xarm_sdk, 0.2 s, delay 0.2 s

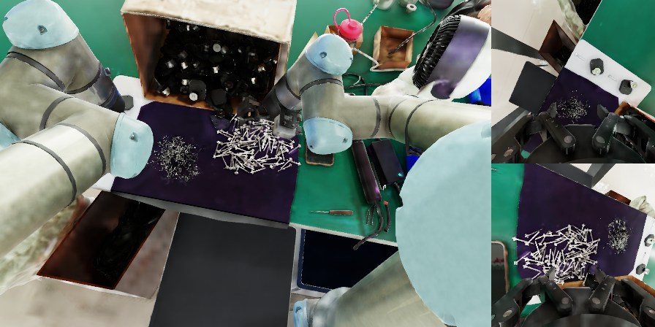R 494 -145 70, 17 28 -94, 20 93 32, 87. L 461 156 137, 2 -13 -99, 99 17 0, 88. Camera 81 19 747, 42 -15 -90, -18 -98 8
right.set_servo_cartesian([494.0, -144.5, 70.0, 161.5, 5.7, 165.8])
right.set_gripper_position(849)
left.set_servo_cartesian([460.7, 155.8, 137.0, 179.9, 7.7, 99.7])
left.set_gripper_position(849)

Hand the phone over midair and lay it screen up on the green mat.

right.set_servo_cartesian([427.4, -303.2, 39.6, 179.1, 0.5, 163.7])
right.set_gripper_position(850)
left.set_servo_cartesian([460.6, 155.9, 136.7, 179.9, 7.6, 99.6])
left.set_gripper_position(846)
